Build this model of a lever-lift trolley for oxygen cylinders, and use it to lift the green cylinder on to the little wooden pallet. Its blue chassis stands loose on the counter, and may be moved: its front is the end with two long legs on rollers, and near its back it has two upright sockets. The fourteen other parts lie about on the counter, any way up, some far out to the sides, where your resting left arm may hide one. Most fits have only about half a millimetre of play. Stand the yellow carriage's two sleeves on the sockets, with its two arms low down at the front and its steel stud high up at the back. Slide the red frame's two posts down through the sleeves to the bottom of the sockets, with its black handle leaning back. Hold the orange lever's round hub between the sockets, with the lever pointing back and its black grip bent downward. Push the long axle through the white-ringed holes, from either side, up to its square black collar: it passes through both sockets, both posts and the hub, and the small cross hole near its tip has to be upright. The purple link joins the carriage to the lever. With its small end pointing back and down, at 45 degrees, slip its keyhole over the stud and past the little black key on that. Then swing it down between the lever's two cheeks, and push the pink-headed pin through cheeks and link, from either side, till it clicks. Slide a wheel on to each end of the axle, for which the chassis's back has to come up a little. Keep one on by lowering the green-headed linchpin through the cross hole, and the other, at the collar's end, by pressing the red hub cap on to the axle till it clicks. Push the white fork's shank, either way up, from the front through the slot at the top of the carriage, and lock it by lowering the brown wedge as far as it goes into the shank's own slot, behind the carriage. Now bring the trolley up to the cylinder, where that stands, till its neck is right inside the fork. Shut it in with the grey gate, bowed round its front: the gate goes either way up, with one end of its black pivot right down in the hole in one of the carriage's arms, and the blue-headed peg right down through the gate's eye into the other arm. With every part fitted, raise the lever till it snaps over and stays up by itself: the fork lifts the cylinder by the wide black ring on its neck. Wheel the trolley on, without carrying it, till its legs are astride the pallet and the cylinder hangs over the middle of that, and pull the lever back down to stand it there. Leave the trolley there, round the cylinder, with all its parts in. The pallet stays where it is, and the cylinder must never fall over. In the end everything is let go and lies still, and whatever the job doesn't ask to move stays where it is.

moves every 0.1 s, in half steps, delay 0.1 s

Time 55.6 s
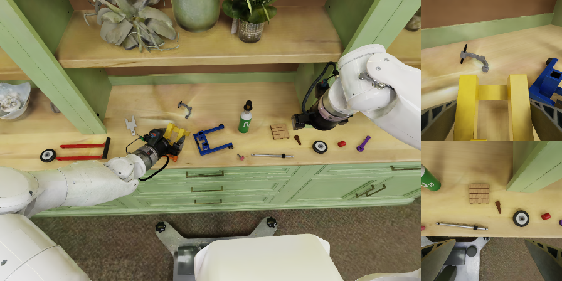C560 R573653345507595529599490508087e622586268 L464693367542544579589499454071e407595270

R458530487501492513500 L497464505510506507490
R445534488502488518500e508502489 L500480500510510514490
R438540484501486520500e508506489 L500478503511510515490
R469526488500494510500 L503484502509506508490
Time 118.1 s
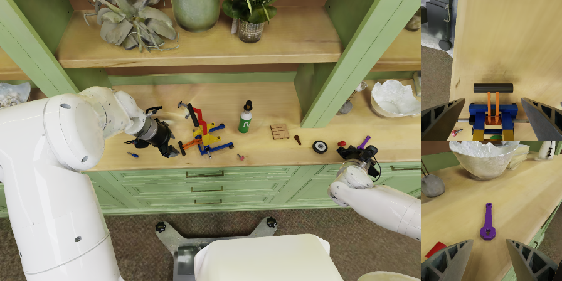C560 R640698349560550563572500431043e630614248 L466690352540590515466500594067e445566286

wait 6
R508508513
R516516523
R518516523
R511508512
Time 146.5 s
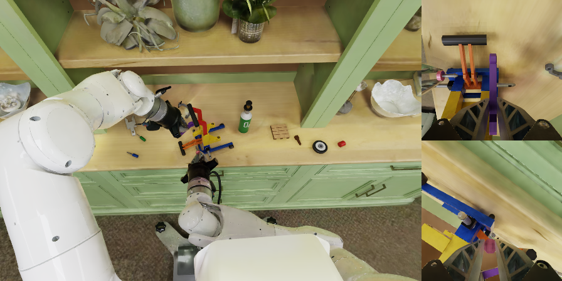C560 R485695346494543590419550471015e566665259 L477682365548586517467499594007e438572286

Re499506487 L502502487498498499494
L501502488
L499502494
L497500498
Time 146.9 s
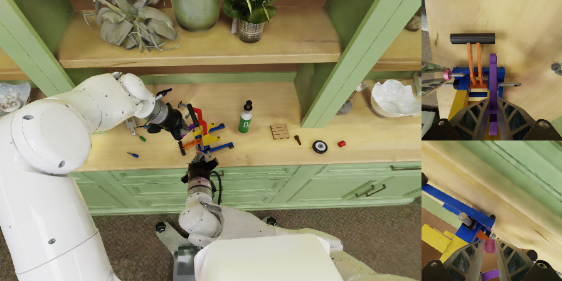C560 R485695346494543590419550471015e566666258 L478682363548586517467500594007e437571286

L496502499
L496502499
L496502499
L496502499
L496502499
L496502499
L496502499
L496502499
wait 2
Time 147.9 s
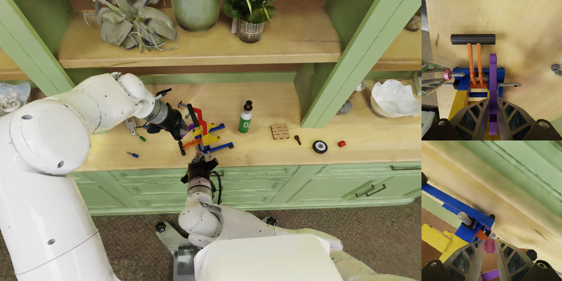C560 R485695346494543590419550471015e566666258 L478682363548586517466500594007e437571285

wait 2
L502500494
L504500491500502497494
L504500491
L502500490
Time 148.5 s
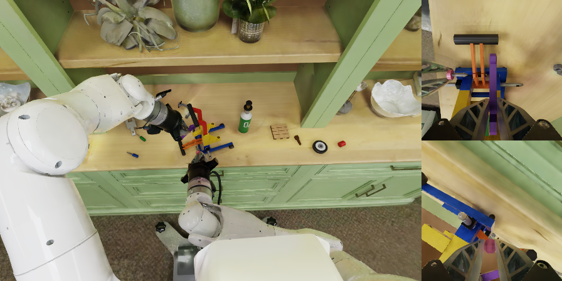C560 R485695346494543590419550471015e566666258 L478682362549585517467501594007e436570285

L505500489
L504498491
L504500491
L502500490
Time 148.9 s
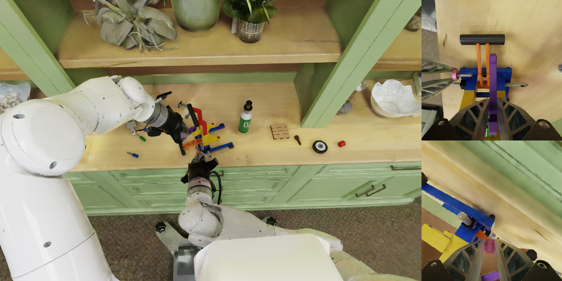C560 R485695346494543590419550471015e566666258 L479682360549585517467501594007e436570284

L504500488
L504500488
L505500489
L505500489
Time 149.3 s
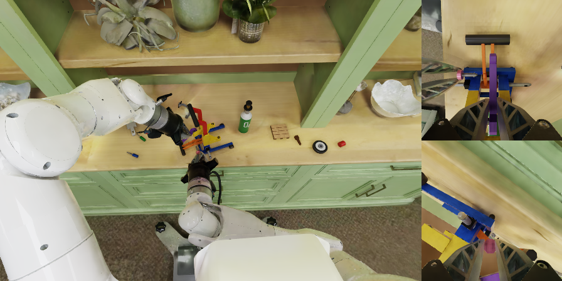C560 R485695346494543590419550471015e566666258 L480681358549585517467501594007e436568283

L503500492
L501500496
hold
hold
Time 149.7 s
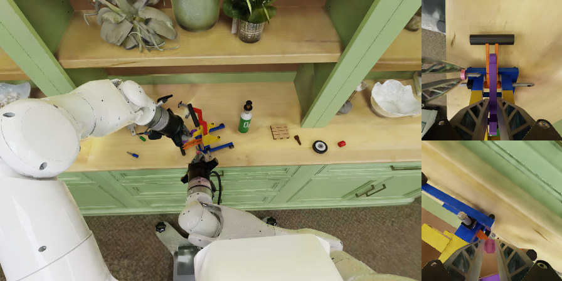C560 R485695346494543590419550471015e566666258 L480681357549585517467501594007e435568283

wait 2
L503500500503500492494
L504502501506500485494
L501506498505498482494
L504504498505498482494
L506502499505500482494
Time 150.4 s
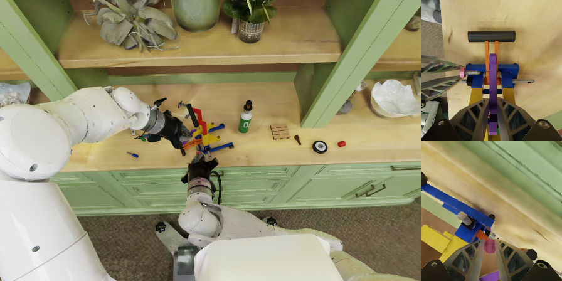C560 R485695346494543590419550471015e566666258 L480682357557579520467500594007e431570282

L507502500505500482494
L509500501504500483494
L509500501504500483494
L508500503503500485494
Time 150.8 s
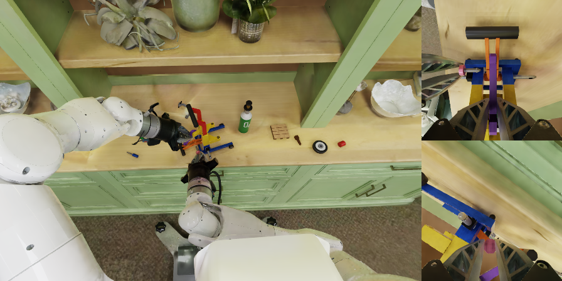C560 R485695346494543590419550471015e566666258 L481682357567570523467500594007e426575282

L506500502504500488494
L506500502503500492494
L506500502
L506498502
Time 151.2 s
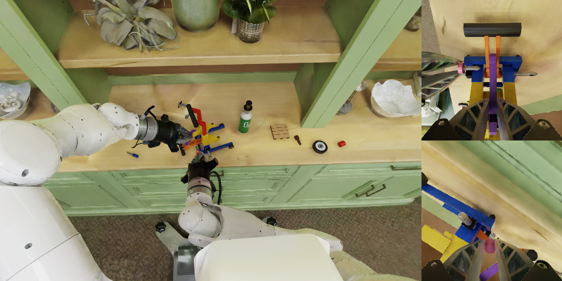C560 R485695346494543590419550471015e566666258 L481682357571566525467501594007e423579281

L504498501
L504500501
L506500502
L507498500
L506498499
L506498499
L504500501
L504500501
L507498500
L507498500
L506498502500500493494
L506498502501500488494
L506500502504500488494
L506498502505500486494
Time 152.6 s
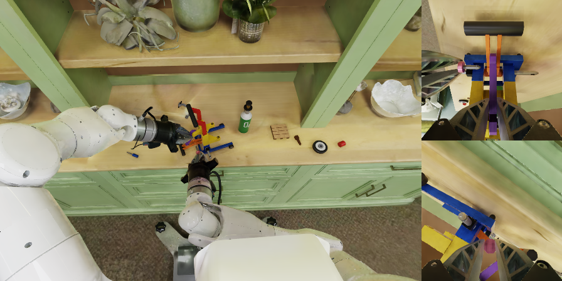C560 R485695346494543590419550471015e566666258 L481682357574562525467501594007e422581281

L506498502505500486494
L508500503505500486494
L508498503505500486494
L506498502505500486494
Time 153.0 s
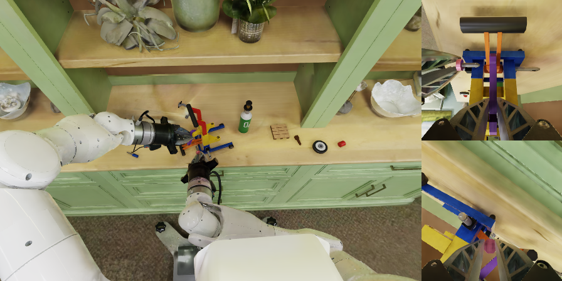C560 R485695346494543590419550471015e566666258 L481682357580554527467501594007e420586281

L506498502505500486494
L508498503505500486494
L508498503505500486494
L507498505503500485494
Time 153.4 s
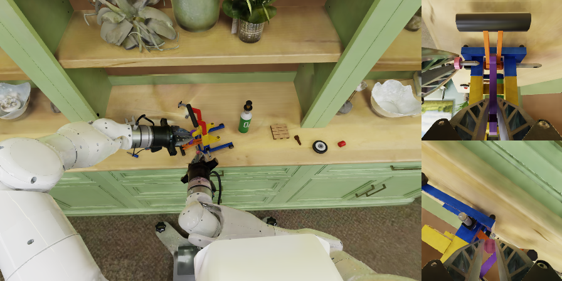C560 R485695346494543590419550471015e566666258 L482682357584545529467501594007e418592281

L505498503503500485494
L505498503505500486494
L506498502505500486494
L508498503504500488494
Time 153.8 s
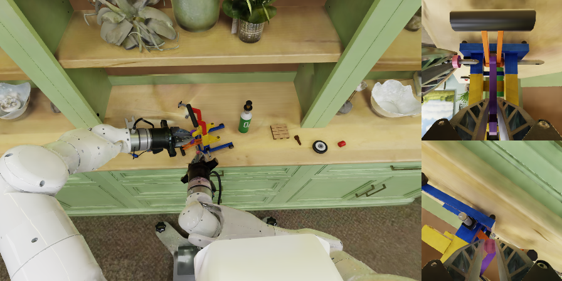C560 R485695346494543590419550471015e566666258 L482682357588536530467502595007e417598281

L505498503505500489494
L505498503504500491494
L503498502502500494494
L503498502
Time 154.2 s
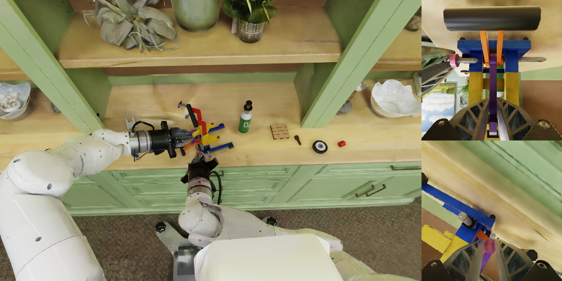C560 R485695346494543590419550471015e566666258 L483682358590531531468501595007e417602281

L503498502
L503498502
L503498502
L503498502
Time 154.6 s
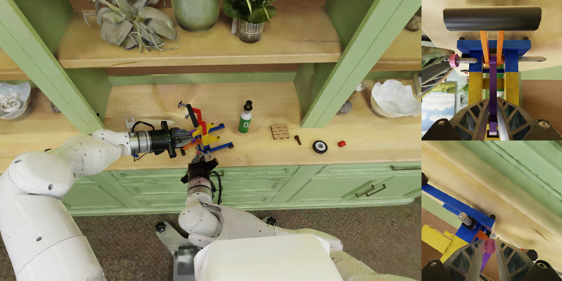C560 R485695346494543590419550471015e566666258 L483682358590530531468501595007e417603281

hold
hold
hold
R498500503
R495500507
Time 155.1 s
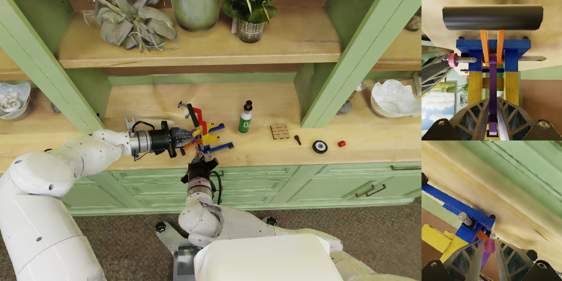C560 R485695346494544590419550471015e566666258 L483682358590530531468501595007e417603281

R496498509
R496498512
R496500512
R496500509
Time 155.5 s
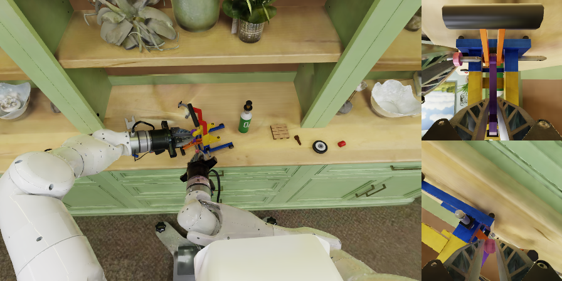C560 R484695348494544590419550470015e565665259 L483682358590530531468501595007e417603281

R496498509
R496498509
R498498510
R498500510
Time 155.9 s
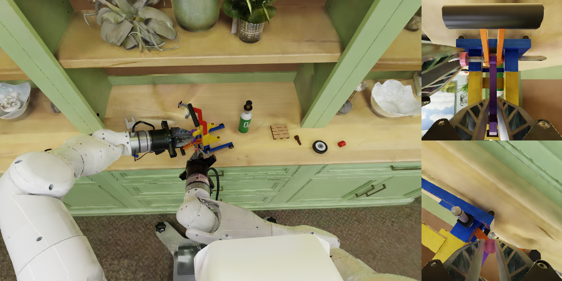C560 R483695350494543590419550471015e564665260 L483682358590530531468501595007e417603281

R497500508
R499500504
hold
hold
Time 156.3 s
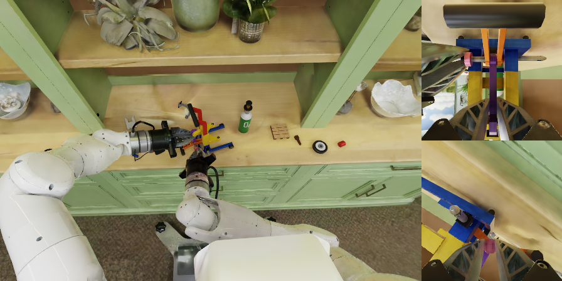C560 R483695351494543590419550471015e563665261 L483682358590530531468501595007e417603281

R499500504
R497500508502502501490
R496500509
R496500509
R496500509
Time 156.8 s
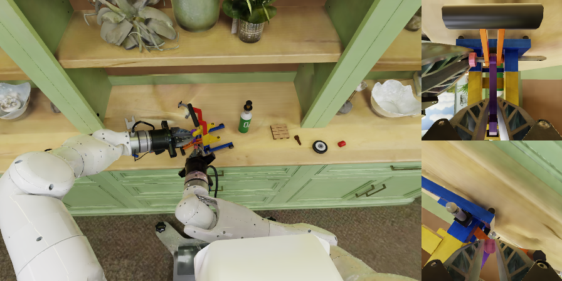C560 R483695352495543590418550472015e562664261 L483682358590530531467501595007e417603281

R496500509
R496500509
R495500511
R495500511
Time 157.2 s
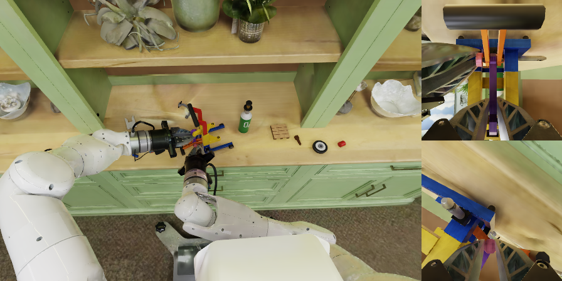C560 R482695354495543590418550472015e561664262 L483682358590530531467501595007e417603281

R496500509
R498500506
L502500497
L502500497
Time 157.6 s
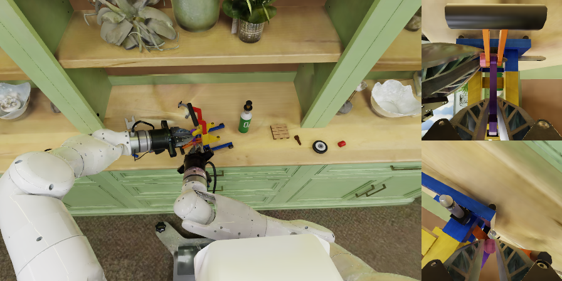C560 R481695355495543590418550472015e561663263 L483682358590530531467501594007e417603281

L502500497
L502500497
L502500497
L502500497
L502500497
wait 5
R499500502500500500514 L502500497500500500514
R499500502500500500509 L502500497500500500509
R500500500500500500506 L498502499500500500505
L494502505
L494502505
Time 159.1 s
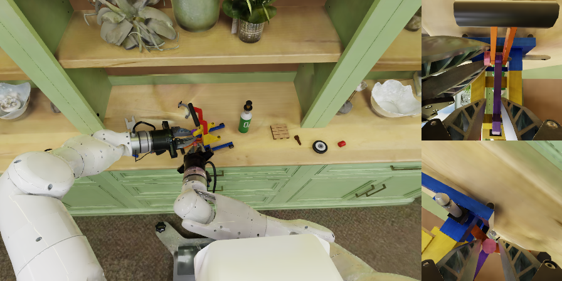C560 R481695356495543590418550472024e561663263 L484682357591530530468501595016e417603281

L495502504
R499494487 L483498500
R500488478 L472494498
R501492481 L476496500
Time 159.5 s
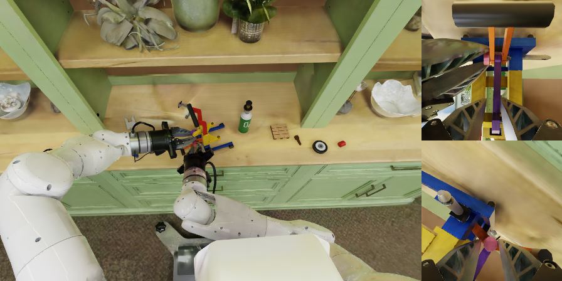C560 R481693354495542590418550472024e561664263 L482681356591529530468502595016e416602280

R500496483 L477498501
R501496481 L476498500
R501494481 L473498501
R501494484 L474500502
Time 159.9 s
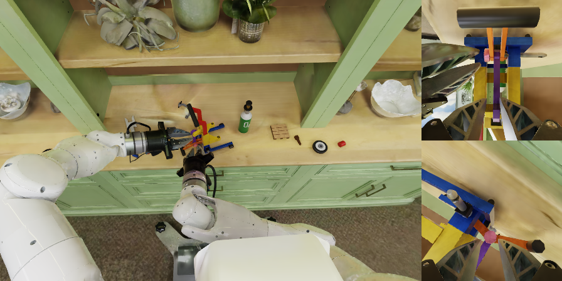C560 R481692351495543590418550472024e561664261 L480680356591529530468502595016e415602279

R500496486 L477500501
R500496486 L477500501
R500496486 L476500500e484502484
R500498490 L480504501e486504485
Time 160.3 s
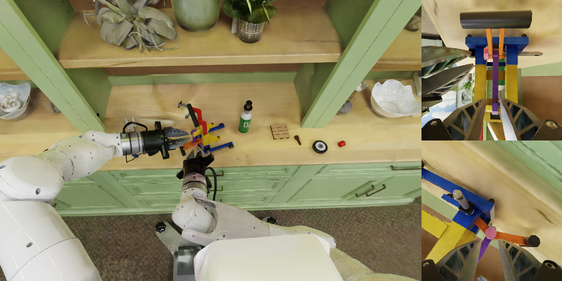C560 R482691348495542590418550472024e562665260 L477679354591530529469502595016e413601278

R500500493 L490498508
L494500508
L493502507
L493502507
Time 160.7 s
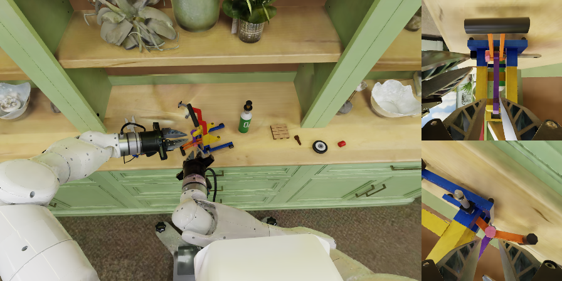C560 R482691348495543590418550472024e562665259 L476679354591530530468502595016e412602276

L493502507
L493500507
L493500507
L493500507
L492500509
L492500509
L494500505
L495500507
L495500507
L495500507
L497500505
L497500505
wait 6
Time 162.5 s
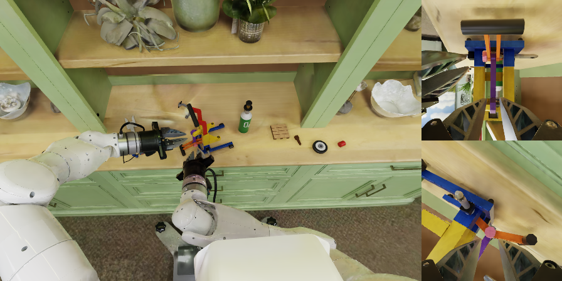C560 R482691348495543590418550472024e564665259 L475679355590530531467501594016e412602276

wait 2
R528494505498498503540
R558486508497496508540
R549486510501498506538
R545486505498496506519
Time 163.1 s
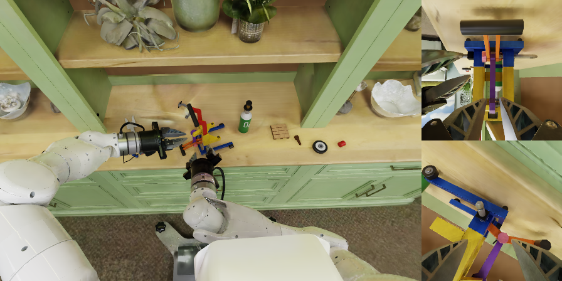C560 R488690348493544590418548470062e571665259 L475679355590530531467501594016e412602276

R555486504494492508508
R572482511495494507500
R570486515492492504500
R571494518489492502500e590450518
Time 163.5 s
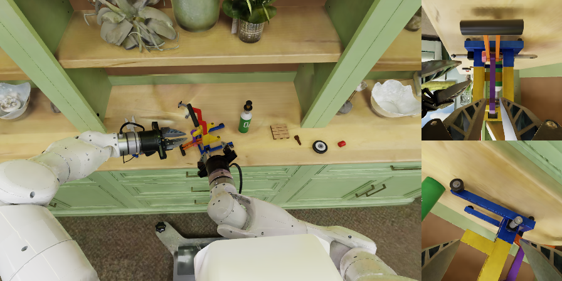C560 R501688349485548586418542462075e588659259 L475679355590530531467501594016e412602276

R572492523491494503500e586442523
R568490525492492501500
R569496526488492499500
R571498528488494499500
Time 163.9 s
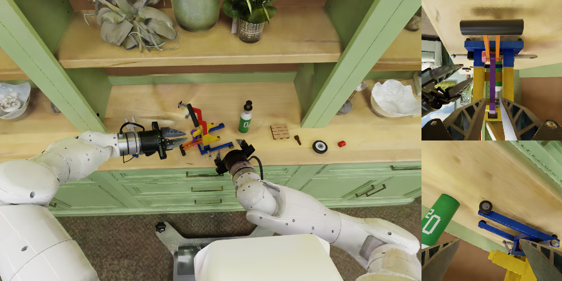C560 R515690352479557580420537453075e604649261 L475679355590530531467501594016e412602276

R571496525487496501500
R573496521487496501500
R573494521490496500500e554430499
R573494517490498500500e551430494
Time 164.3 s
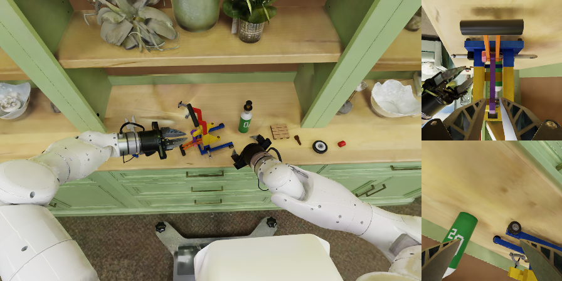C560 R527690355476564573421532447075e614639260 L475679355590530531467501594016e412602276

R576496514488498499500
R574496513489498502500
R577494512490498500500
R579496509490500500500
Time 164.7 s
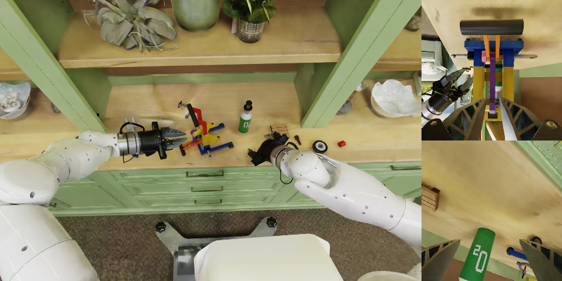C560 R543691356474571565423525441075e624625257 L475679355590530531467501594016e412602276

R576494509490500500500
R576494507489500502500
R578492508489502502500
R578492508490502500500
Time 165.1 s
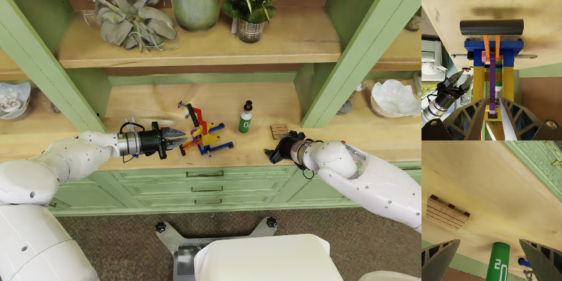C560 R558691356472576558423518439075e629616252 L475679355590530531467501594016e412602276

R576492507492502501500
R578492503492502501500
R577492502492502501500
R577492502492502501500
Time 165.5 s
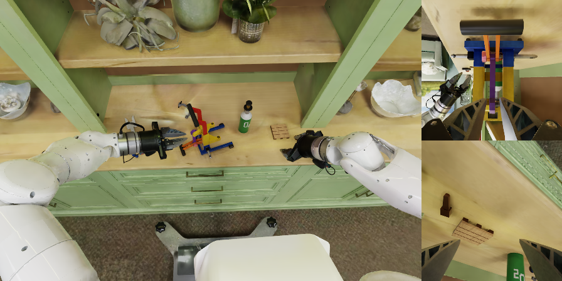C560 R572691355471580552423512438075e631610248 L475679355590530531467501594016e412602276

R578492500492502501500
R577492498492502501500
R576494497493504503500
R577494495493504503500
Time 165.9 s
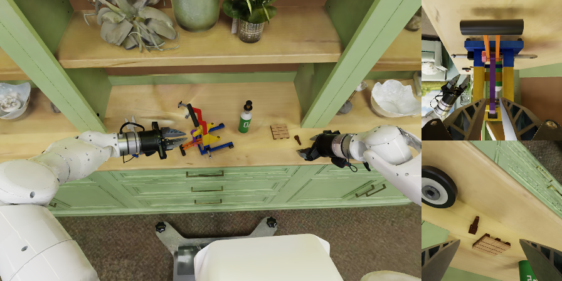C560 R585690354470583547422507438075e632606245 L475679355590530531467501594016e412602276

R575496494493502500500
R574494495494502501500
R564494496494504501500
R557496496494504501500
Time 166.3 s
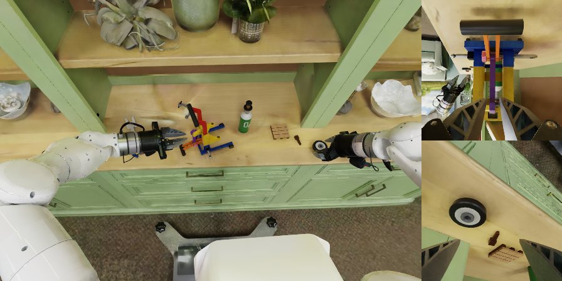C560 R599689352469585543421503438075e633604243 L475679355590530531467501594016e412602276

R541496497
R534496500497502500500
R520506502
R509510508
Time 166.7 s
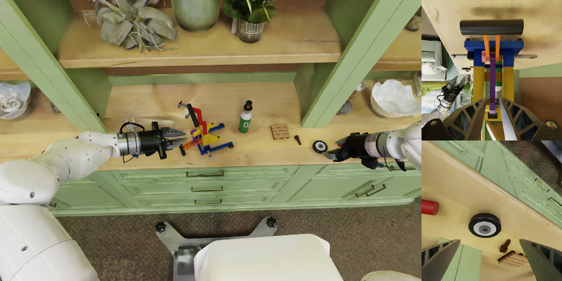C560 R607690351470586541420500440075e633603243 L475679355590530531467501594016e412602276

R501512508
R503514507
R504514505
R502514504497500500500
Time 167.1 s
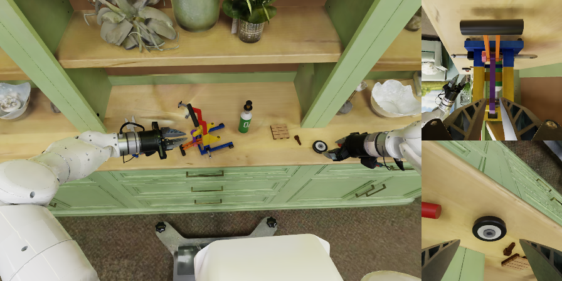C560 R608692352469586541420500440075e632605245 L475679355590530531467501594016e412602276

R502512504
R501506506
R502502504
hold
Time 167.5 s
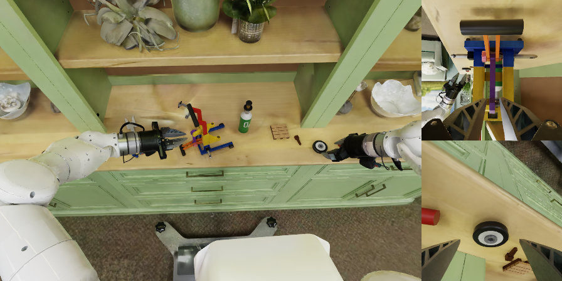C560 R608694353469587540420499440075e632607246 L475679355590530531467501594016e412602276

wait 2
R494514508
R488526514
R485530514
R494516508
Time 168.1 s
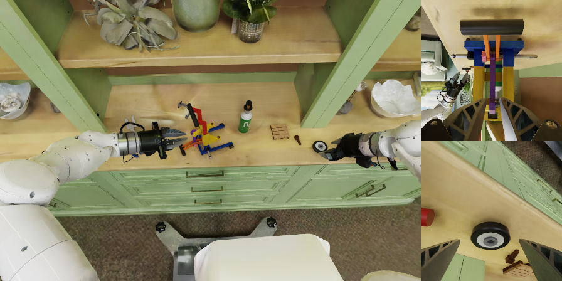C560 R606698355469586540420499439075e631609248 L475679355590530531467501594016e412602276

R497514505
R498516506
R495518507
R498514506
